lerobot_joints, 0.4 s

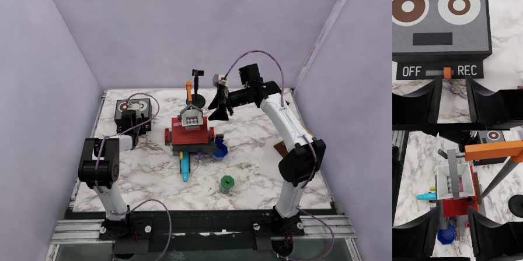R joints 19 109 113 -55 -59 -47, 375 -33 292, 2 92 -39, 100 -3 -1, 46. L joints -1 106 53 22 -5 -3, 476 311 55, 85 7 -53, 8 -100 -1, 38. Camera -158 45 954, 56 -2 -83, -2 -100 2
{"right_j1.pos": 19.1, "right_j2.pos": 108.5, "right_j3.pos": 112.7, "right_j4.pos": -55.2, "right_j5.pos": -59.3, "right_j6.pos": -46.9, "right_grip.pos": 53, "left_j1.pos": -1.4, "left_j2.pos": 106.3, "left_j3.pos": 52.6, "left_j4.pos": 22.3, "left_j5.pos": -5.2, "left_j6.pos": -3.3, "left_grip.pos": 43}

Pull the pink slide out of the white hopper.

{"right_j1.pos": 18.5, "right_j2.pos": 115.1, "right_j3.pos": 123.2, "right_j4.pos": -67.4, "right_j5.pos": -63.7, "right_j6.pos": -53.4, "right_grip.pos": 54, "left_j1.pos": 0.5, "left_j2.pos": 93.2, "left_j3.pos": 48.8, "left_j4.pos": 12.0, "left_j5.pos": 12.6, "left_j6.pos": 6.3, "left_grip.pos": 43}
